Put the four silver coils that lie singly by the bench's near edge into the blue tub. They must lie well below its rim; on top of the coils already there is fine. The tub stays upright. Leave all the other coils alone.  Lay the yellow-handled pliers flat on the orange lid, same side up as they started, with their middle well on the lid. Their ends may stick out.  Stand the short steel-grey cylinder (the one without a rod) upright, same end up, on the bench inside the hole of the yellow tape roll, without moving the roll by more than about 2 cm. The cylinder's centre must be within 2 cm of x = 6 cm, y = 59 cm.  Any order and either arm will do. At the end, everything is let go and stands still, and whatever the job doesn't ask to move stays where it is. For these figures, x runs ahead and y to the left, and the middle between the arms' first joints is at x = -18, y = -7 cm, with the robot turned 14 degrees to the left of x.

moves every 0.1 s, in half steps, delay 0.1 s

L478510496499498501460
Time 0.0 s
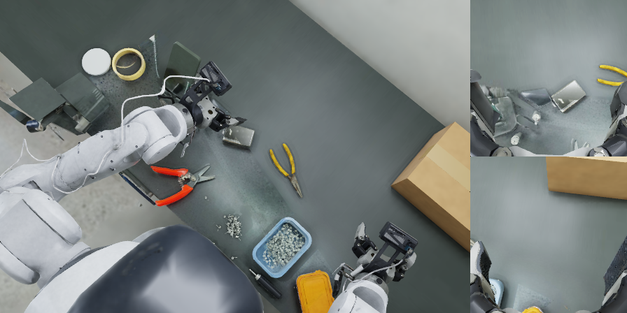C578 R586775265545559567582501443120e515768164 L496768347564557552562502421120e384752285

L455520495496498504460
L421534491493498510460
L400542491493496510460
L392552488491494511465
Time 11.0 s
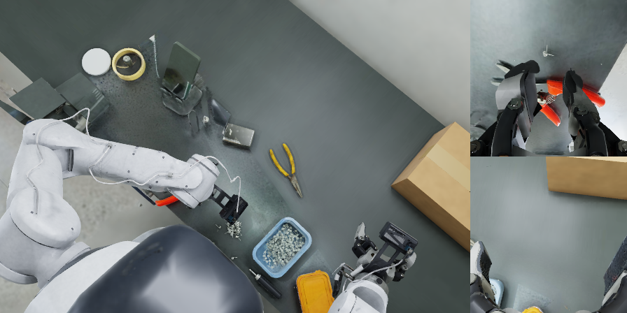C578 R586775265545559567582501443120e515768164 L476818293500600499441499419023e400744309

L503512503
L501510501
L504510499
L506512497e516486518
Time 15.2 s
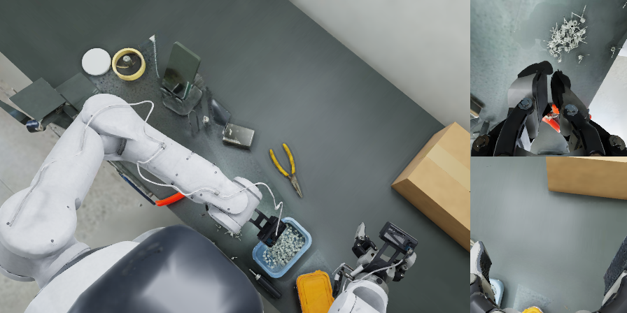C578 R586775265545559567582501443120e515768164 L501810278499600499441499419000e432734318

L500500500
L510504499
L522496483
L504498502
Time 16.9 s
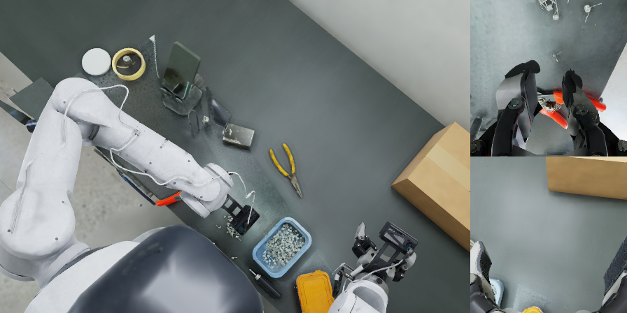C578 R586775265545559567582501443120e515768164 L483815289500600501435500424022e418727324

L496502498
L496502498
L496502501
L496502501
hold
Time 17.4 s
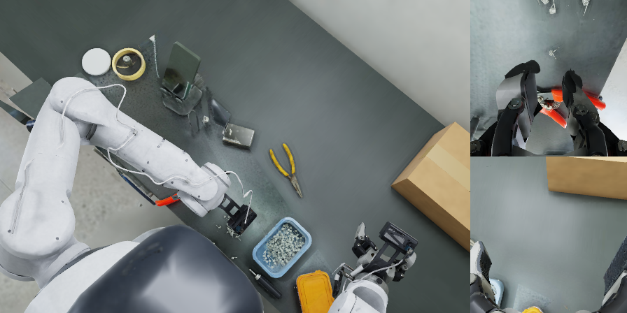C578 R586775265545559567582501443120e515768164 L482816290500600500435500424022e417727325

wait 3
L502516496500508500500
L503532494500516500500
L503542492499512501500
L503544494499508501500
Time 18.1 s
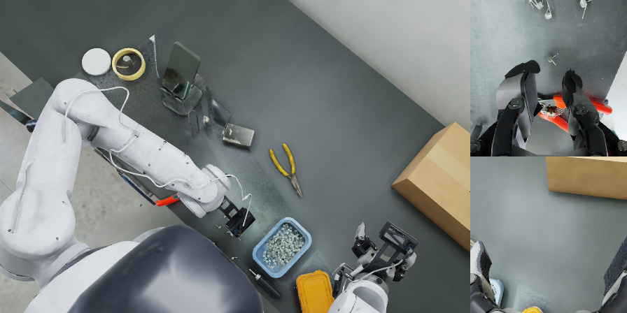C578 R586775265545559567582501443120e515768164 L482820289500600500430500429022e418728324

L500534497
L500522497
L501510499e510496502
L503504497e508492503
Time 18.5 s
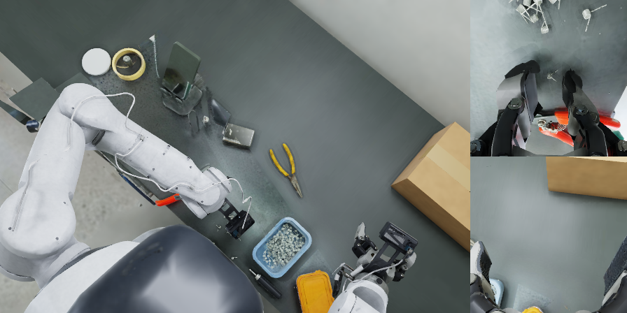C578 R586775265545559567582501443120e515768164 L482826289499600500428499431022e419730323

L501502499500500500477
L501502499500500500477
L501500499500500500488
L501500499500500500493
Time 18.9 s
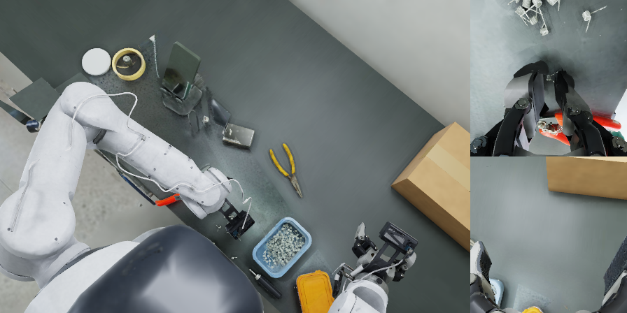C578 R586775265545559567582501443120e515768164 L482826289499600500428500431007e420729323

L501500499500500500493
L501500499500500500493
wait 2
L510474493500498500493
L522450488500496500493
L552424477500494497493
L571410465500494497493
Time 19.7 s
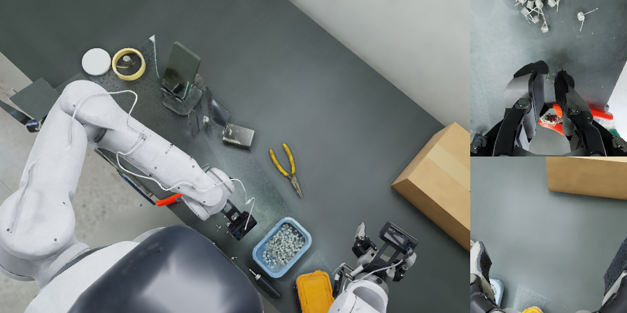C578 R586775265545559567582501443120e515768164 L484820287498600500429499429007e423728323

L597436449499494496493
L610468442499494496493e616488475
L612488438500494497493e625486461
L616494446504494499493
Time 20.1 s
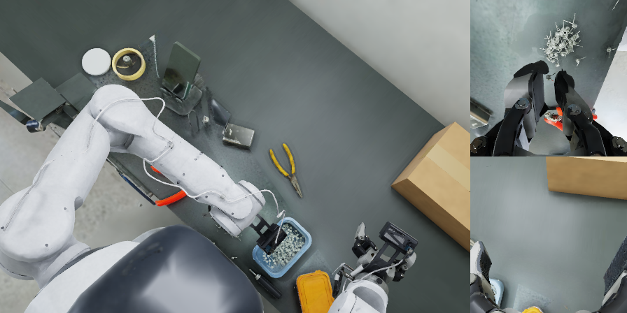C578 R586775265545559567582501443120e515768164 L502810276499600499433499426007e440727320

L612498441501494501493
L612498438500492500493
L588518451501494499493e584486434
L564538463500496500493e565488441
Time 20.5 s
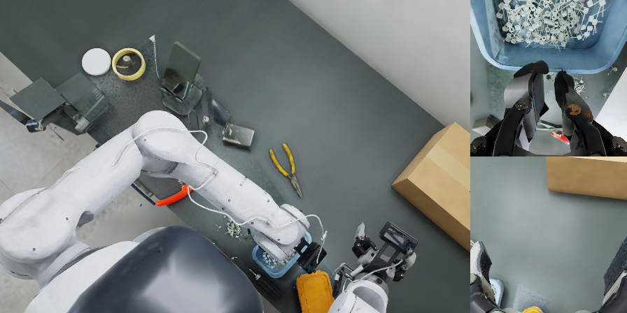C578 R586775265545559567582501443120e515768164 L524810264500600499436499423007e460728307

L531552493
L510556499
L499536499
L499512496
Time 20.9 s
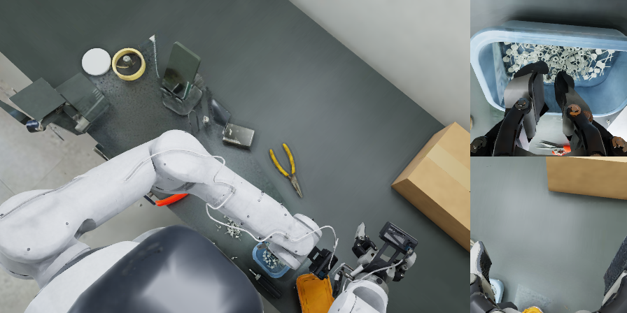C578 R586775265545559567582501443120e515768164 L530820262500600500437500422007e467728299

L502500496
hold
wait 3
L501498499500500500517
L501496499500500500517
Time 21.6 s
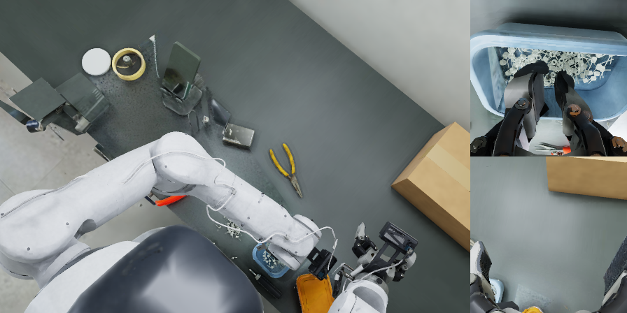C578 R586775265545559567582501443120e515768164 L530821262499600500437500422008e467728298

L500474500500500500513
L500450500
L469442496499496499500
L434446490499492499500e473462560
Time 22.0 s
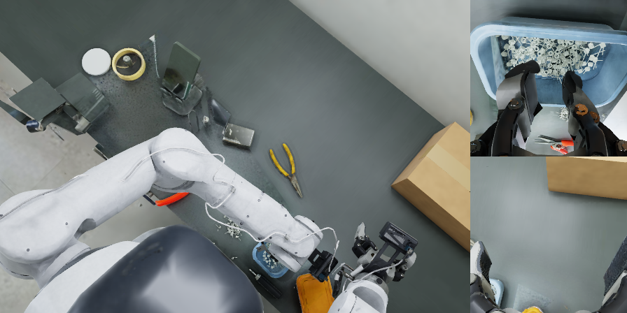C578 R586775265545559567582501443120e515768164 L529815261499600500438500422023e466726301

L405470482500492500500e465468559
L394488486501494499500
L388506481500492500500
L389514480499490501500
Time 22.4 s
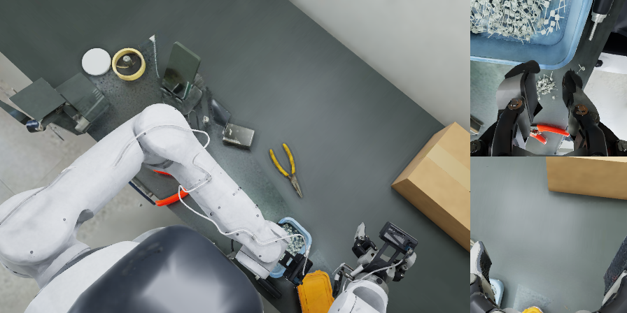C578 R586775265545559567582501443120e515768164 L510809257500600500444500417023e459723311

L420530481499492501500e478502515
L452542489e494502503
L482526501
L494508503
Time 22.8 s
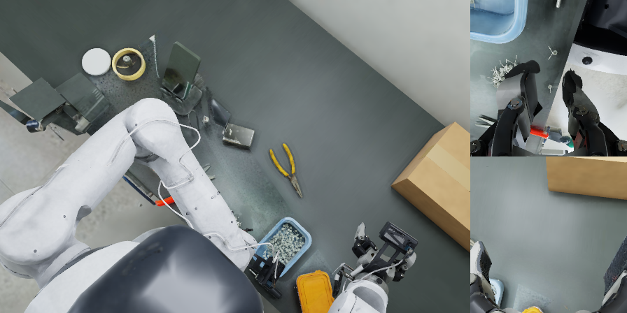C578 R586775265545559567582501443120e515768164 L496815254500600500447500415023e454724314

hold
hold
L504516499
L509532498
L504542496
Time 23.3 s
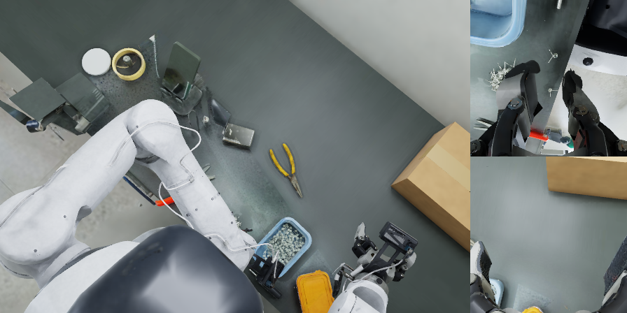C578 R586775265545559567582501443120e515768164 L497818254500600500448500415023e454725314

L501544499
L499534499
L499524499
L499512499
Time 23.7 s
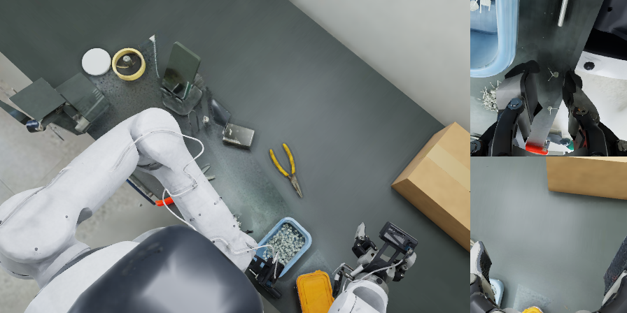C578 R586775265545559567582501443120e515768164 L497825254500600500448500415023e455728311

L497504500
L500500500500498500476
L500502500500498500476
L500500500500500500488
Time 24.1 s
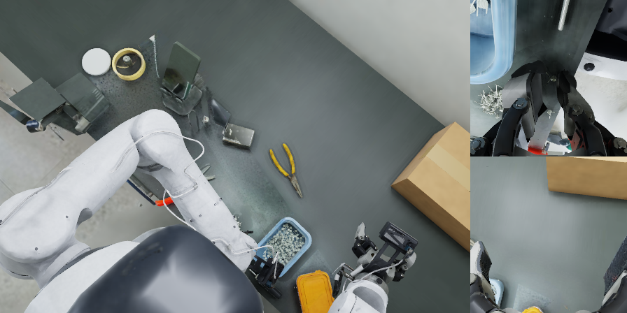C578 R586775265545559567582501443120e515768164 L497826254500600500448500415009e455729311

L500500500500500500494
L500500500500500500494
L500500500500500500494
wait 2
L500472500500506500494
L500444500500512500494
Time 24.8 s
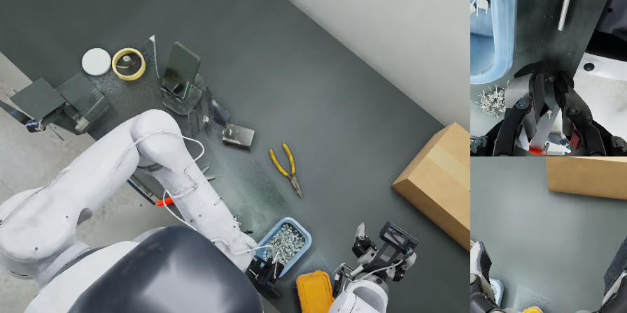C578 R586775265545559567582501443120e515768164 L497825254500600500447500415006e455728311

L531420504500524500494
L561410507500532500494
L603438509500532497494
L625476512502528496494
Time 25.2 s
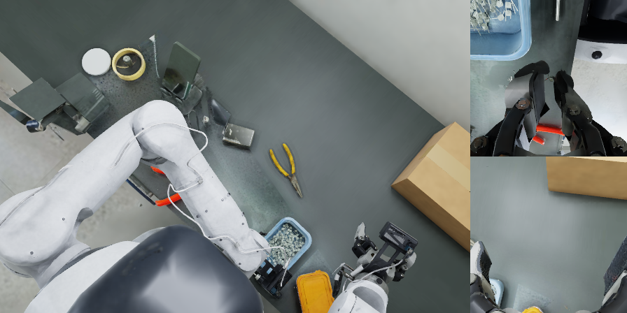C578 R586775265545559567582501443120e515768164 L504811254499600499432498427006e460721311

L606514512503520497494e557484450
L579536509501514499500e545500451
L539554510501506501500
L513560505
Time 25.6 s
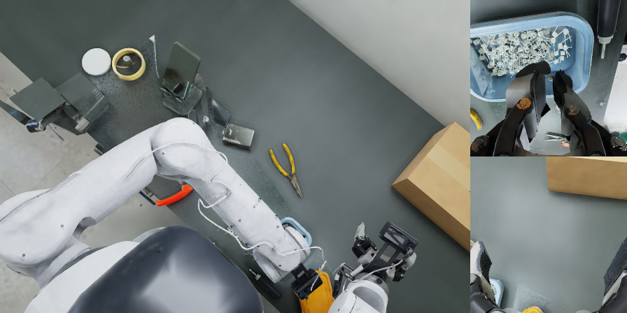C578 R586775265545559567582501443120e515768164 L523814255500600499422500437004e469718303

L497538500
L497512500
hold
hold
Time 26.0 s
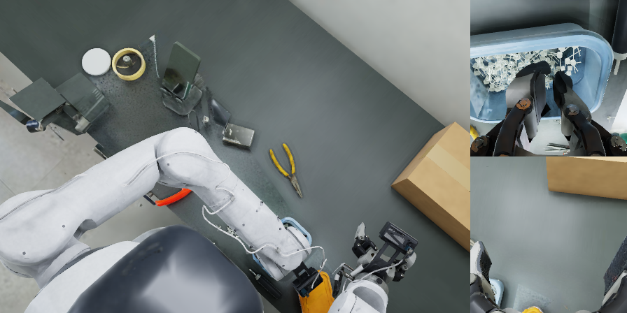C578 R586775265545559567582501443120e515768164 L524821256499600500422499437004e470722300

L500498500501500499521
L500498500501500499521
L499470501500500500515
L498444504
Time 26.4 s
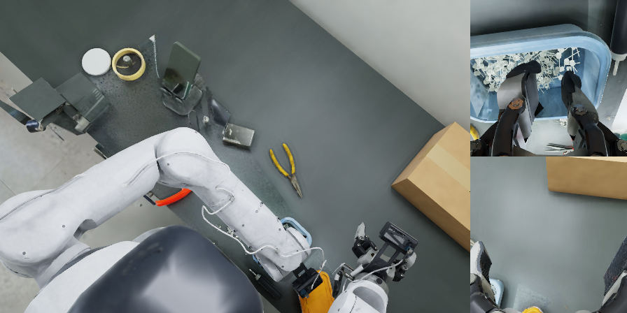C578 R586775265545559567582501443120e515768164 L523820255499600500422499437022e469721301

L464440522499510499500
L426452541499520499500
L397474556501526499500
L389492556501528499500
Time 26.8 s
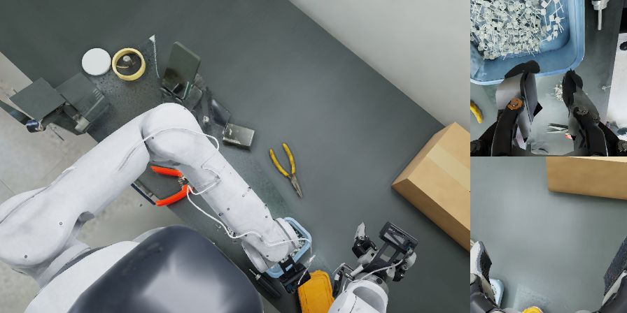C578 R586775265545559567582501443120e515768164 L514810261500600500417500445023e463714311

L384512554501528501500
L387522555500528503500
L409528543500522503500e430502537
L432532532501514501500e445512523
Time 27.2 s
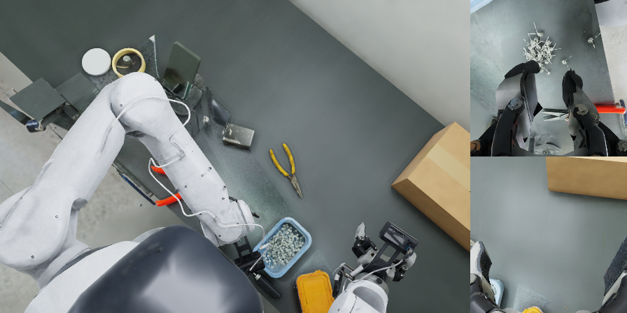C578 R586775265545559567582501443120e515768164 L492813272500600500407500464023e449709323

L463520510499506501500
L484506501
hold
hold
